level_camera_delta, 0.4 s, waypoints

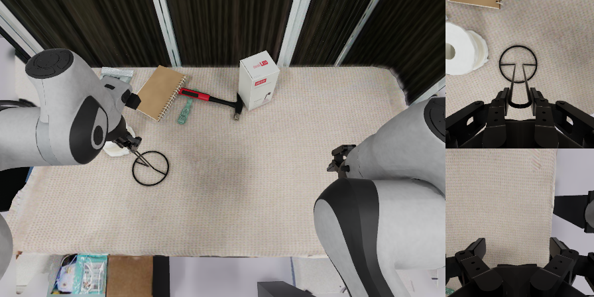R 234 561 128, 1 100 3, 1 2 -100, 85. L -262 642 269, 0 100 1, 92 0 -40, 28. Camera 885, -1 93 37, 100 1 0

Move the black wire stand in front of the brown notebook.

L522462493499541500472
